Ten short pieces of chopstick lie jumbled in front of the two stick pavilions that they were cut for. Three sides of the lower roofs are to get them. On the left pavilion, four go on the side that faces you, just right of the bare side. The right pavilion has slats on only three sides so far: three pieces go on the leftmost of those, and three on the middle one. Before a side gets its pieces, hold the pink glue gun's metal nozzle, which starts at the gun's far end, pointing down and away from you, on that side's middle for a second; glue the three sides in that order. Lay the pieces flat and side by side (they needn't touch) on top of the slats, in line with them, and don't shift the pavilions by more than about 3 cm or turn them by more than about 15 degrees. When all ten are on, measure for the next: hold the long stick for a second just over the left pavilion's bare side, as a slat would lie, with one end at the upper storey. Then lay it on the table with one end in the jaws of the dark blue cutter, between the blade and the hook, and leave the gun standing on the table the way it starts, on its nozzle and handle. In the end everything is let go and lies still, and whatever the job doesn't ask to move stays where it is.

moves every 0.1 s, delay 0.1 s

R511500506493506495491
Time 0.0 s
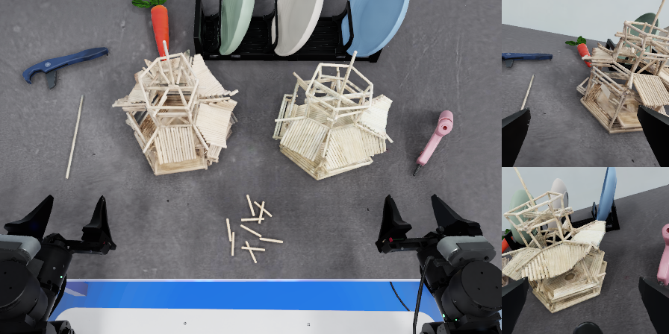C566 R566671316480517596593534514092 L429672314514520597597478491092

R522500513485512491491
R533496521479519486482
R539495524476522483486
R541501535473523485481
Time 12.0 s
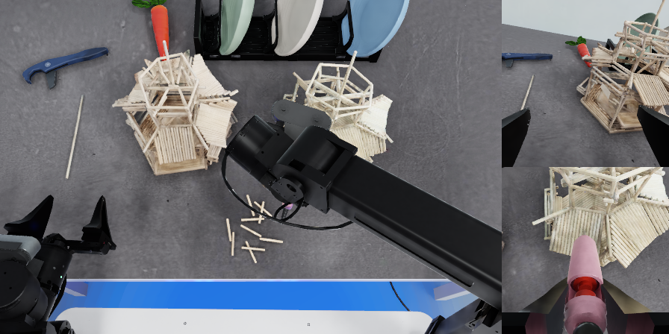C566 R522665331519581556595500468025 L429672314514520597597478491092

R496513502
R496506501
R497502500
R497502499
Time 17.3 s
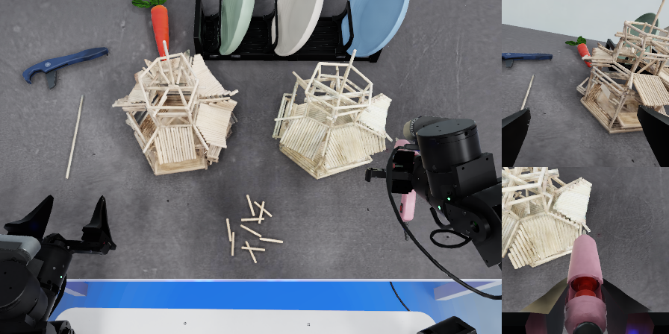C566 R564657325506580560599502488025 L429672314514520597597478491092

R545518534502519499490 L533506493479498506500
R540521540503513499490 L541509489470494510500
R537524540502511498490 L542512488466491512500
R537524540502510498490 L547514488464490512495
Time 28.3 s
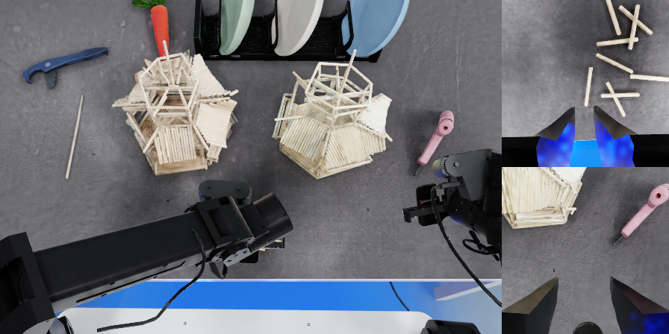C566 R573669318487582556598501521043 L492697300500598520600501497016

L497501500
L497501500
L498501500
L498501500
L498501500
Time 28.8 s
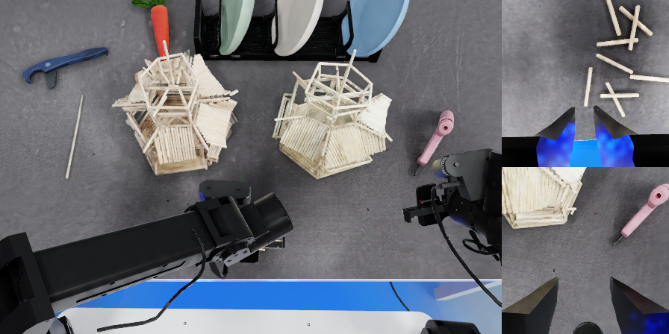C566 R573669318487582556598501521043 L492697300500598520600501498016

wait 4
L502509505500506500500
L504519510500511500500
L506524511500513500500
L508523509499512499500
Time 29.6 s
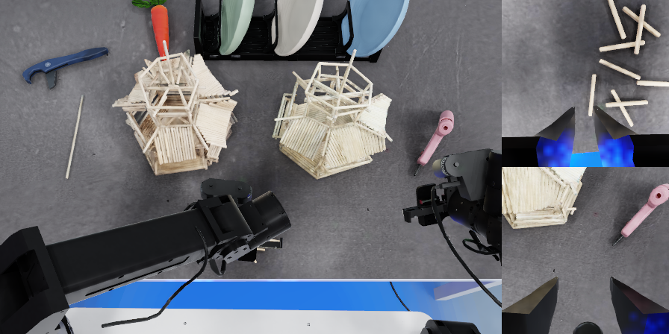C566 R573669318487582556598501521043 L491701302499598521600502493016

L506519505499508498500
L505516502499504498500
L504508500500502498500
L504503500
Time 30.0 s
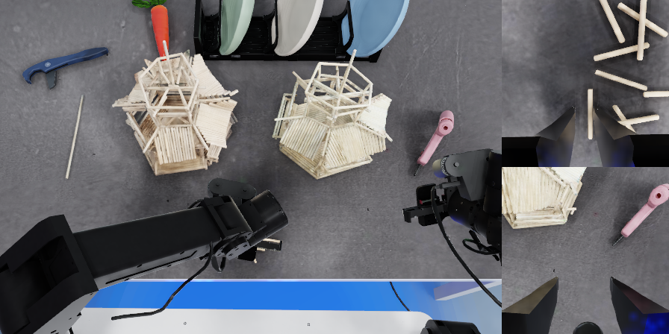C566 R573669318487582556598501521043 L492708304501598520599503484016

L504502500500502498484
L504502500500502498484
L501502499499501500495
L501502499
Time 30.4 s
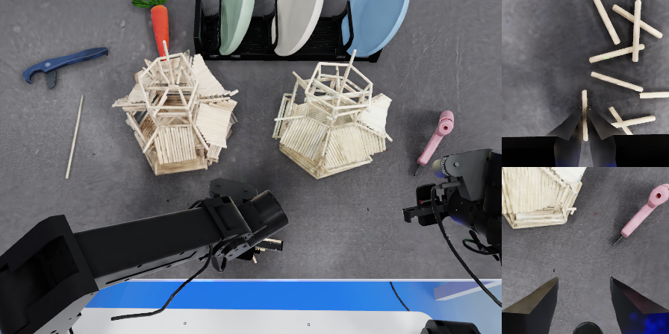C566 R573669318487582556598501521043 L493709305502598520599501483003

hold
hold
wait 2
L500487499
L499473500
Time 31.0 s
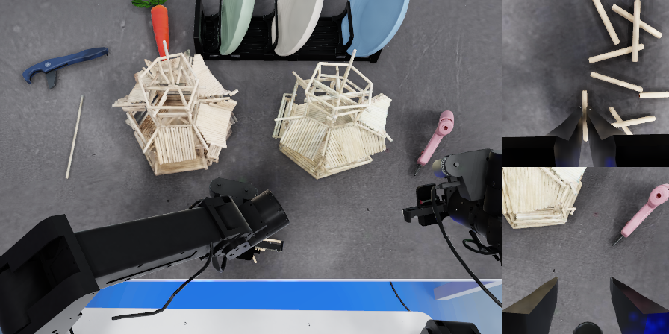C566 R573669318487582556598501521043 L493708305502598520598501483004

L486458512503494499497
L473452524507488499497
L460452533509483501497
L456454536510482502497
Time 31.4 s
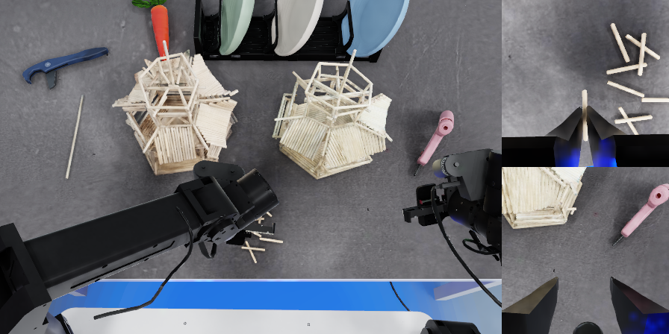C566 R573669318487582556598501521043 L487695310502597524600500491004

L455455538510481501497
L456456538510482501497
L465466542508486501497
L473475545506490501497
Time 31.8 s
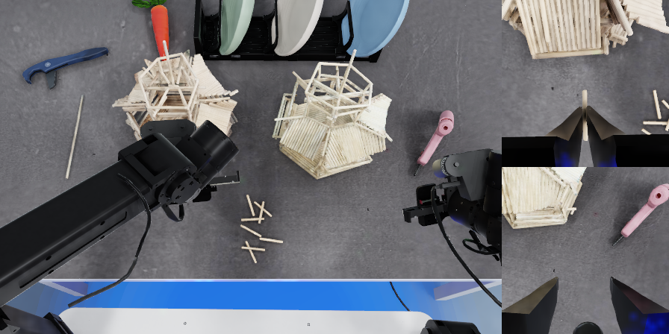C566 R573669318487582556598501521043 L471680324494594534599501514004

L484488541504495501497
L491495535
L497497520
L500495509
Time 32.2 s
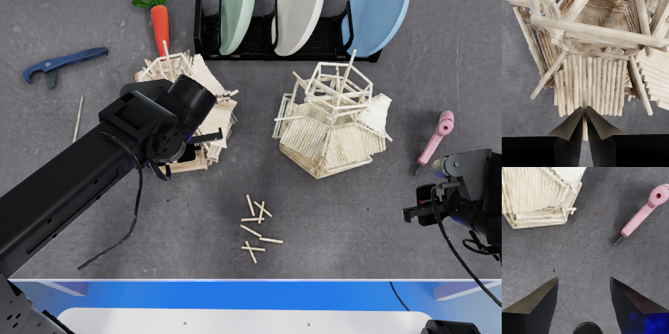C566 R573669318487582556598501521043 L464677338491593536598501522004

L500494502
L501495501
L501496500
L501496500
L500496501
L500497500
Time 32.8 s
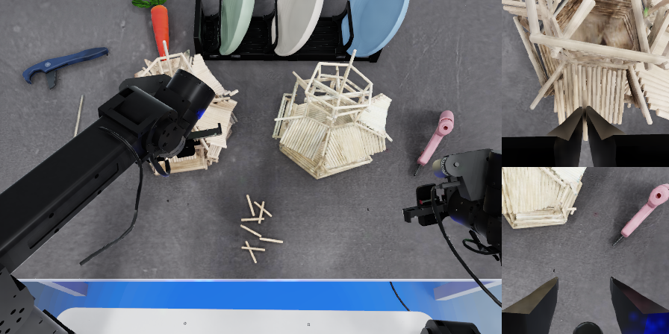C566 R573669318487582556598501521043 L464676340491592537598501521004

L500498500
hold
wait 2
L499507506
L498515512
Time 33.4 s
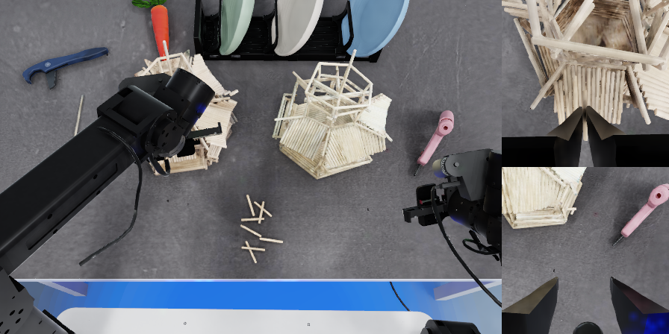C566 R573669318487582556598501521043 L464676340491592538598501521004

L498519512
L499518508
L501510504
L501505502
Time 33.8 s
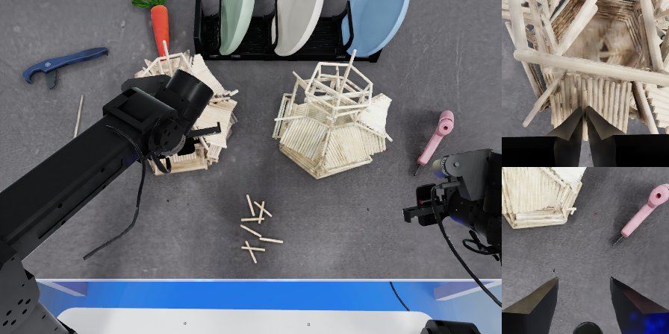C566 R573669318487582556598501521043 L464681343491592538598501522004

L500503501500501500514
L500502501499501500506
L501491493
L502480485
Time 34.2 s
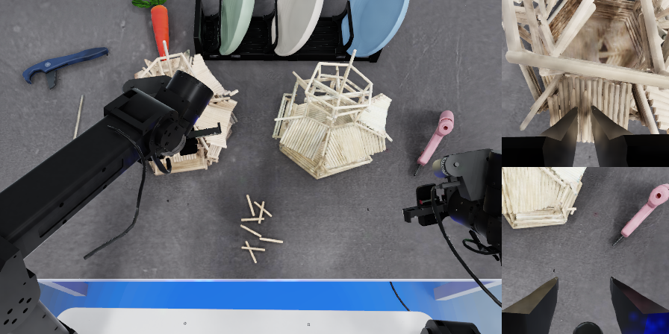C566 R573669318487582556598501521043 L464681343491592537598501521010

L507482463500501500500
L511491447501501500500
L529502447504506501505
L545506457507511501505
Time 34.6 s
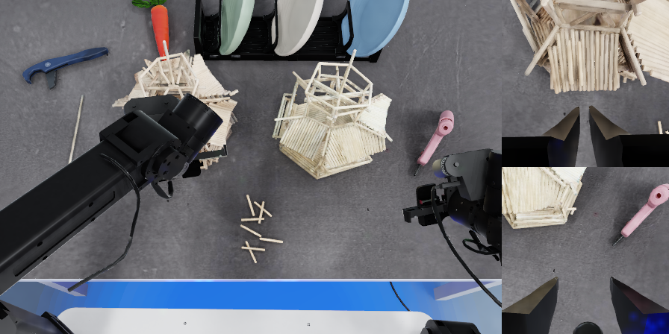C566 R573669318487582556598501521043 L469677329493592538599501516009

L557514469505514500500
L560520477502515500500
L556534488492514501500
L551542495484513501500
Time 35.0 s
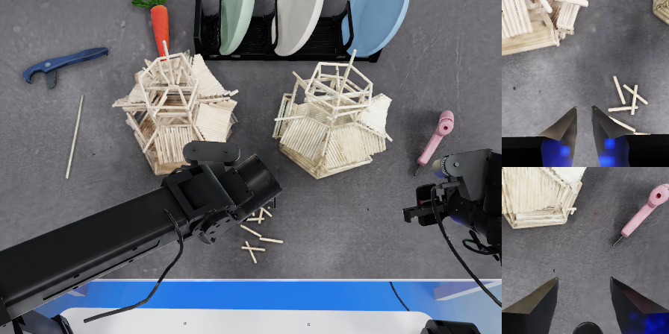C566 R573669318487582556598501521043 L490683317500591541600502496012

L539540499482511502505
L529533498483509502505
L514517498490505501500
L503507497495502501500
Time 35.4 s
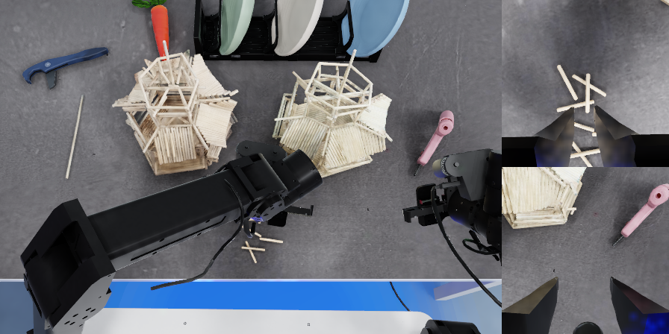C566 R573669318487582556598501521043 L505697317503597522599501484017

hold
hold
L499502499
L499502499
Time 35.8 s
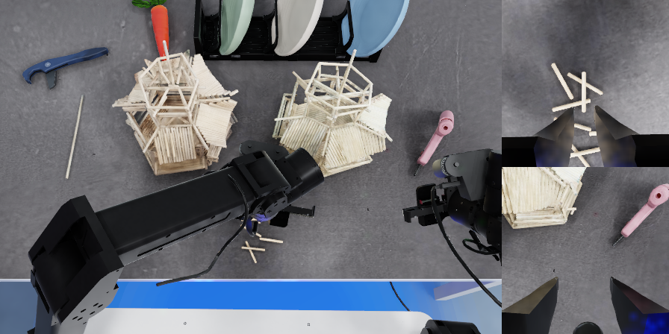C566 R573669318487582556598501521043 L505698317503598520599500483017

hold
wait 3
L500512505
L501525510
L501529510
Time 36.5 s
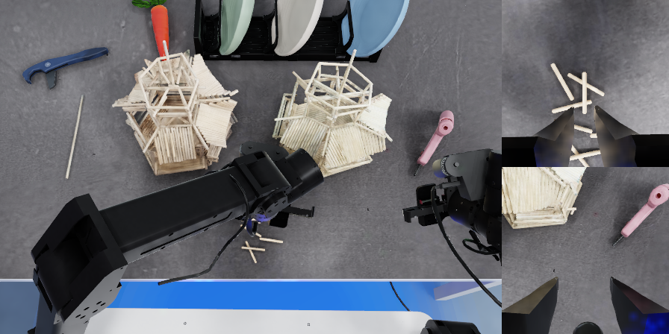C566 R573669318487582556598501521043 L505700317502598519599501483017

L502524506
L503511503
L502504501
L502501501501500499483
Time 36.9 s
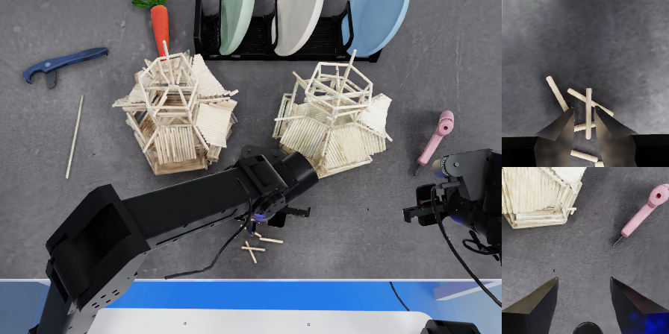C566 R573669318487582556598501521043 L505708319502598519599501483017

L501501500501500499483
L499501500500500500494
hold
hold
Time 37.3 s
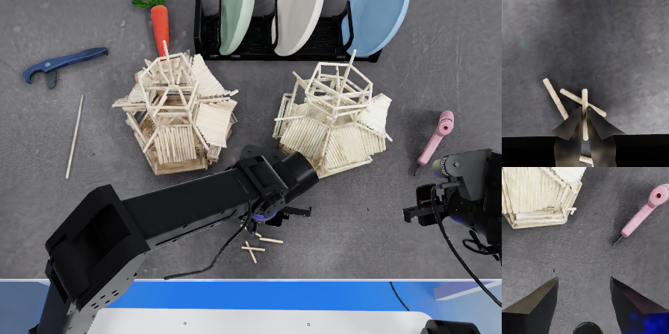C566 R573669318487582556598501521043 L506708320503598520599500483004

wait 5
L499486500
L498472500
L482459505504494500497
L467453510507489498497
L451454514510484499497
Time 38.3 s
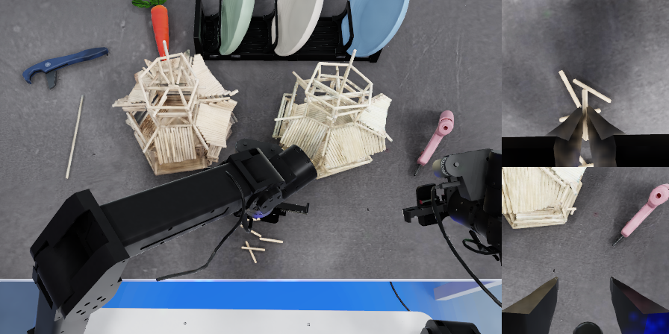C566 R573669318487582556598501521043 L503701319502598519599501484004

L445457515511482500497
L445458516511482500497
L445459518510482499497
L455467528509485499497
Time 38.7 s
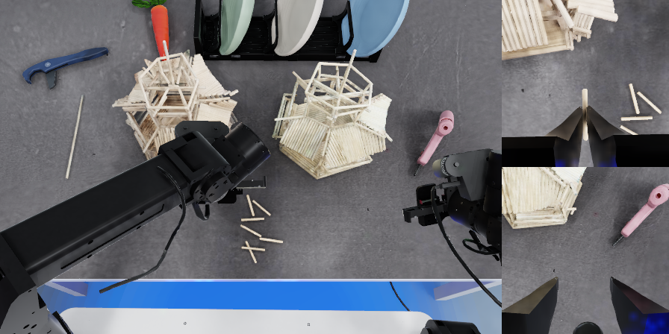C566 R573669318487582556598501521043 L483685323496595530600503504004

L465476537507489499497
L481487539505495500497
L491494536503499500497
L499497522
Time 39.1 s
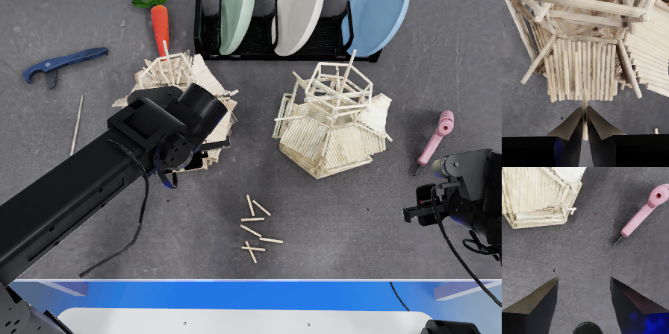C566 R573669318487582556598501521043 L468676335491593536598502520004

L502496510
L503494504
L504495503
L503495503
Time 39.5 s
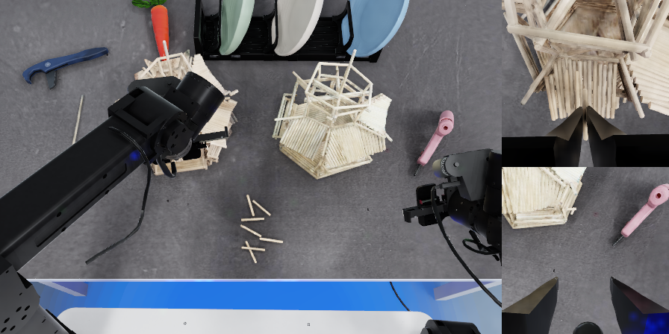C566 R573669318487582556598501521043 L467677339490593536598503520004

L503495503
L503496503
L502497502
hold
hold
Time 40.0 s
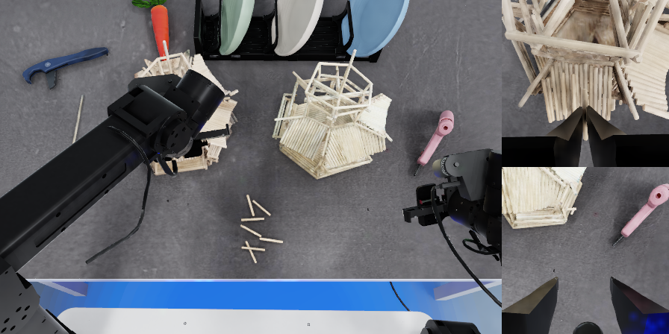C566 R573669318487582556598501521043 L467676339491592537598501519004

hold
L499507506
L498515512
L498519511
L498519507
L499511503
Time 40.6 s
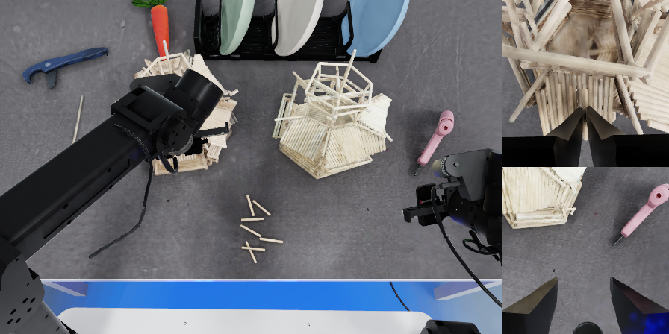C566 R573669318487582556598501521043 L467680342492592538598501519004

L500506502
L499502501499500500514
L499502500499500500506
L499491493
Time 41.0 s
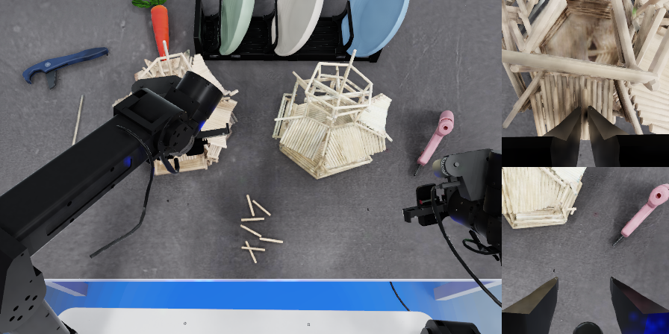C566 R573669318487582556598501521043 L467682343492592538598500519009

L500481486
L504483467500498500500
L507492452499497500500
L522510454496488500506
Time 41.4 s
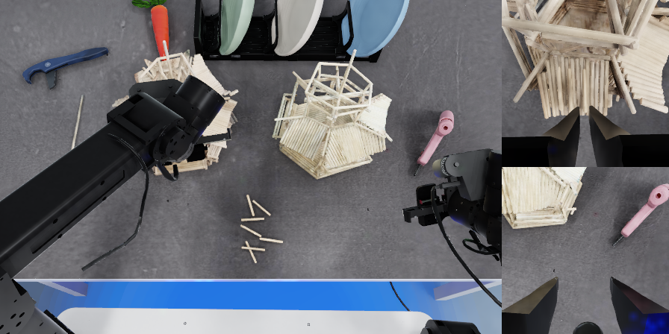C566 R573669318487582556598501521043 L468677338493592538598500519008

L536521466495478499506
L548530477494471498506
L550532484493468497500
L550532487493467496500
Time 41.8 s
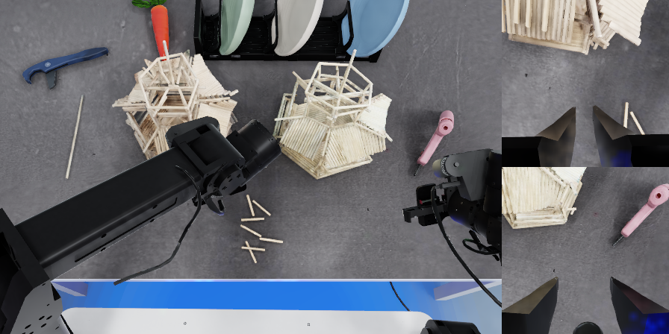C566 R573669318487582556598501521043 L486684323488595529592499540015

L550532486492467496500
L541528487493471498500
L534524488493475499500
L515514492495485501500
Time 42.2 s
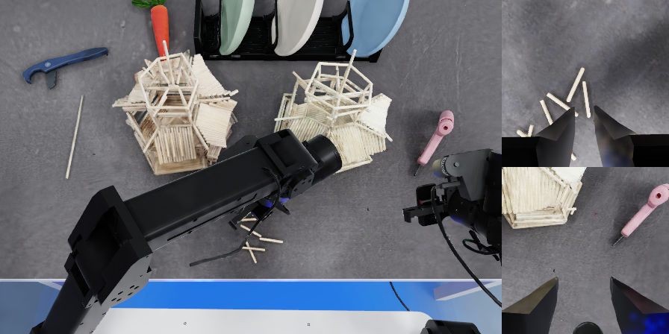C566 R573669318487582556598501521043 L506695320486598517572498570016

L501507494497493502500
L494502497499497503500
L495501498
L494501499
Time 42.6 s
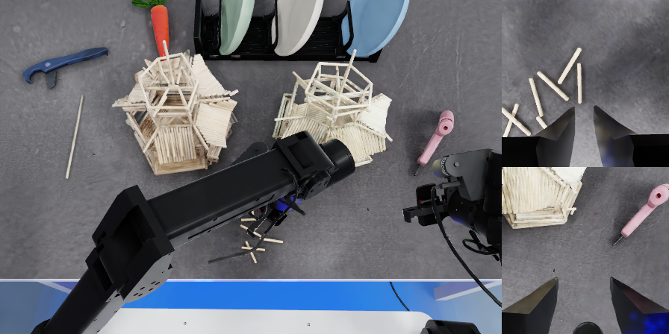C566 R573669318487582556598501521043 L510698319486598514565499576016

L494502499
L496502499
L497501500
L498501500
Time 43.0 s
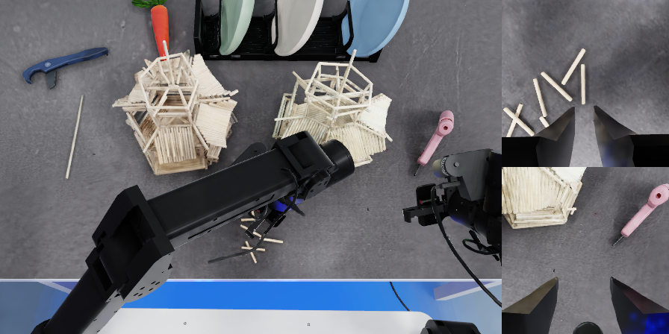C566 R573669318487582556598501521043 L509698318484598513565500576016

hold
hold
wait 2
L496509503
L492518506
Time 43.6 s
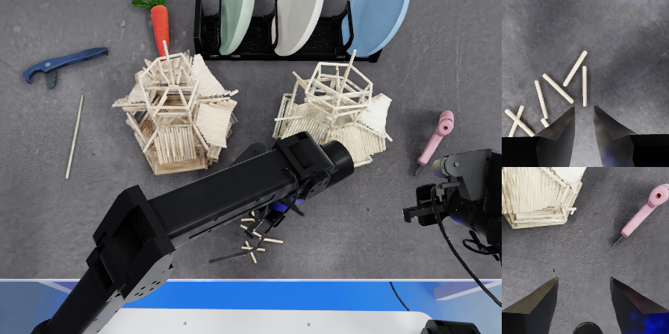C566 R573669318487582556598501521043 L508698318483598513564501577016

L493521508
L496520508
L500516505
L502515503
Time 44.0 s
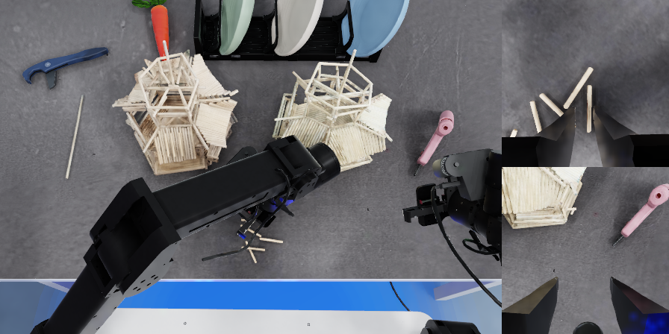C566 R573669318487582556598501521043 L505706320482598512563502578016

L503508502
L502503501
L502502501500501499484
L502502501500501499484
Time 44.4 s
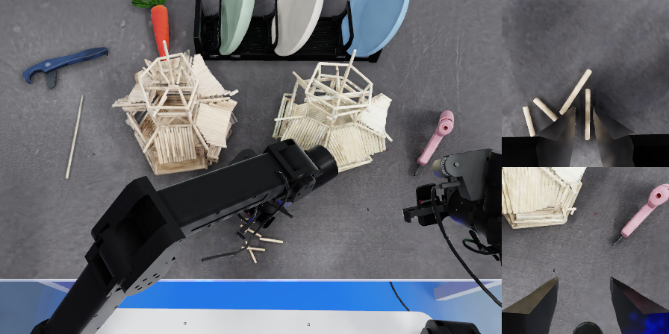C566 R573669318487582556598501521043 L505708321483598513563501577011

L501502499499501500495
L500502498
L500502499
L500501499
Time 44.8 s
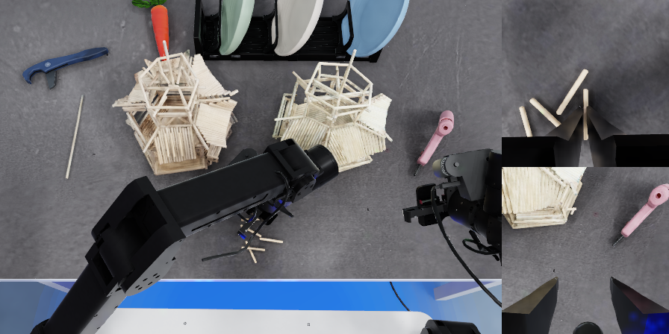C566 R573669318487582556598501521043 L505708321483598513564501577004

L501501498
L501501498
L500488499
L499474499500501500497
L482460503503511501497
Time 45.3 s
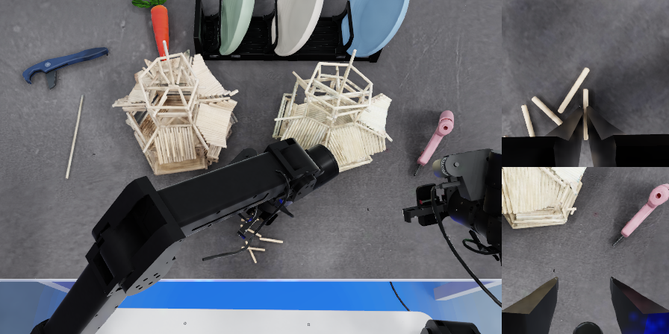C566 R573669318487582556598501521043 L505707320483598512564502577004

L467451507506520502497
L454449513509528504497
L449451516511532504497
L449453517511534504497
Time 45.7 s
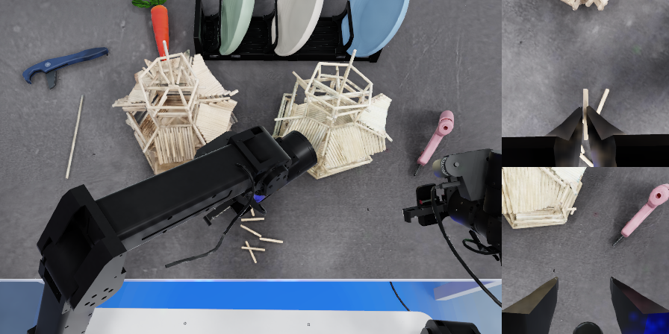C566 R573669318487582556598501521043 L495694321484597518578501563003

L451454519512534504497
L461464529510528504497
L471472539508521503497
L484485541506512501497
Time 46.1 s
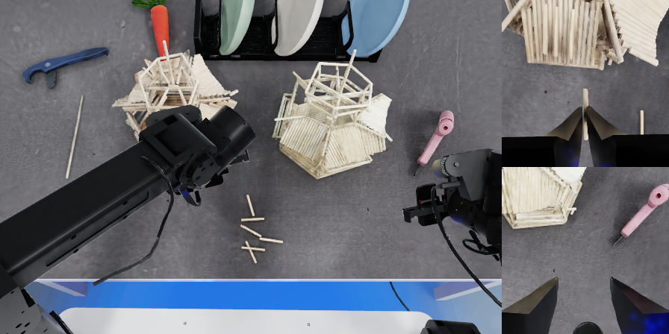C566 R573669318487582556598501521043 L475679326490594532596501529004

L494490537504506500497
L502494523503503499497
L503494510503502499497
L502493504503501498497
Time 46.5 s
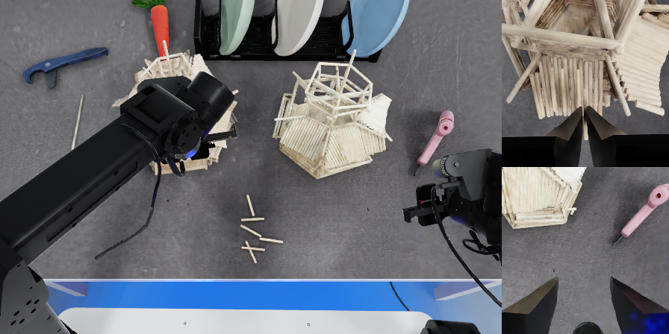C566 R573669318487582556598501521043 L470677339490593535598503519004

L502492504503500498497
L503492504503500498497
L502492504503500498497
L501494503503500499497
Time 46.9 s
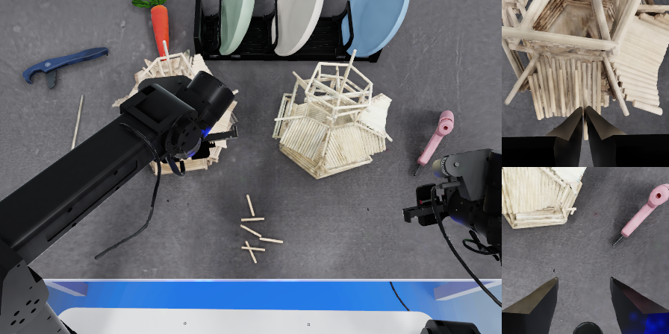C566 R573669318487582556598501521043 L470677339491593535598502518004

L501496502
L500498502
hold
hold
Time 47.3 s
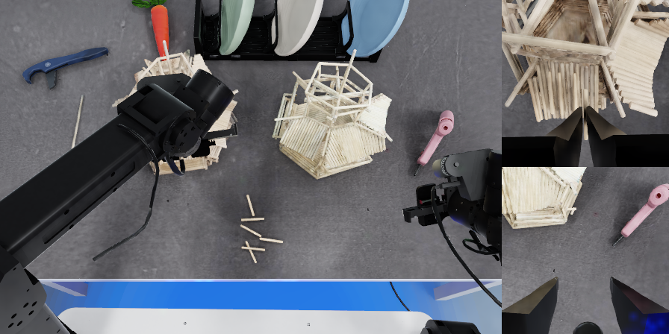C566 R573669318487582556598501521043 L471676340492593537598501518004

hold
hold
L499507506
L498515512
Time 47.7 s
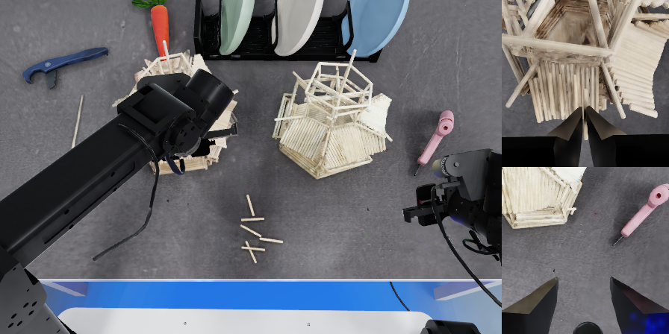C566 R573669318487582556598501521043 L471676340492592538598501518004

L498520511
L499519507
L501511503
L501506501
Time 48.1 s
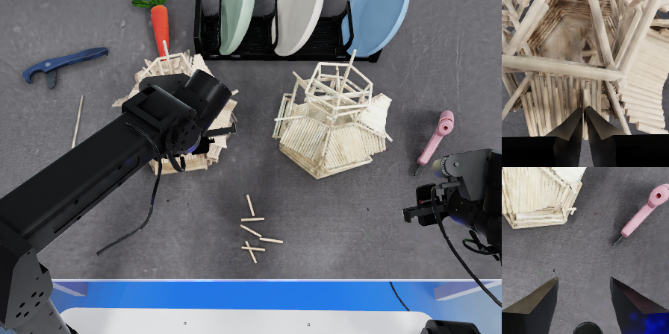C566 R573669318487582556598501521043 L470681343491592538598502518004

L501503499499500499514
L500503499499500499506
L501492492
L502480486
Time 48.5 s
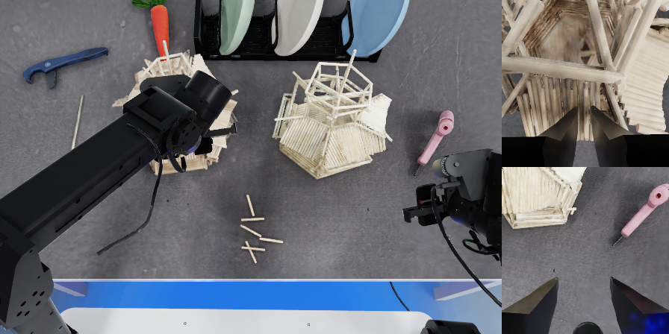C566 R573669318487582556598501521043 L470681343492592538598501518010

L500481467
L498489450
R485503499499499499500 L473496459500502501505
R469505498 L450496478503503501505
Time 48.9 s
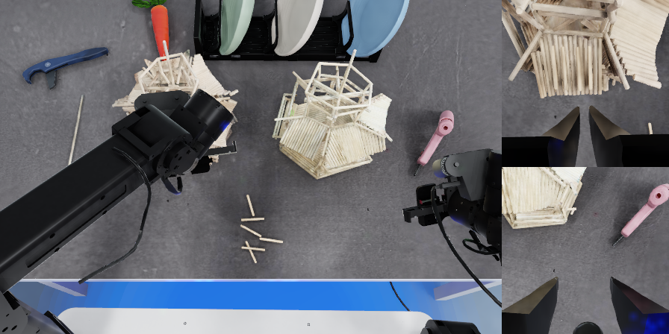C566 R572669318487582556598501522043 L469676331493592538599500516009

R453509497497500499500 L436495497505505501500
R445511496497502499500 L437496503505508500500
R441513497496503499496 L437500509504509500500
R441513498496504500500 L439504511504510500500
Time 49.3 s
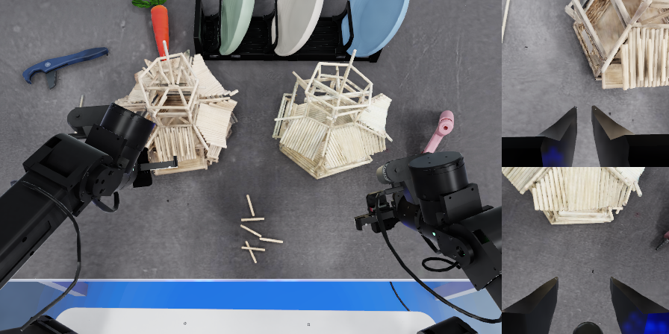C566 R552673316485585551596500528043 L445675328494590542599500513012

R440515502495504499493 L443512517504510500500
R440518504494503499495 L446518521504510500500
R442524507491503498491 L452524526504508500508
R445529508489502497493 L457528529505507500508
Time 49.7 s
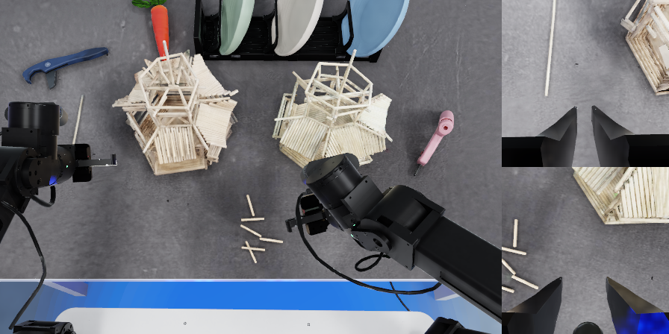C566 R529680315488590542596500528035 L421681333497589545600500506014

R448533510487502496489 L467524526505506499506
R450535509486501496492 L474518522504505499500
R461530507487501497491 L488507514503504499500
R470524504489500497495 L498500507502503499500
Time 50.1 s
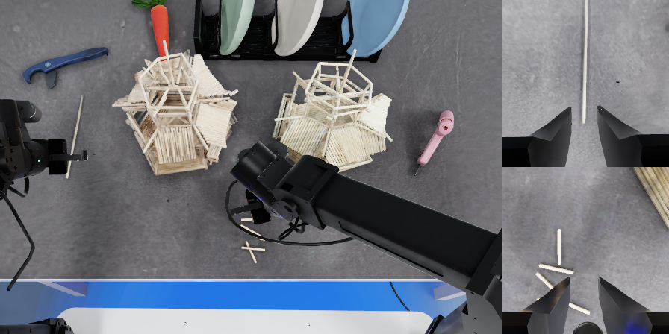C566 R508692319492596527596500528022 L408691340498588547600500502021

R486513502494500497500 L503497504502502499500
R496506499497500498500 L503498503
R502502499 L503498502
R502502500 L503499502
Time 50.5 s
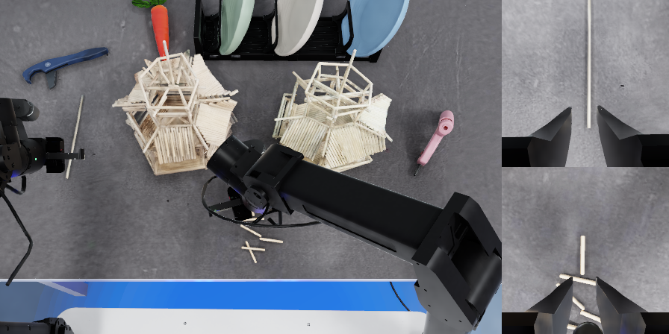C566 R502697319493598520596501528019 L407691341499588548600501501021

R502502500 L502499502
R502502500
R502502500
hold
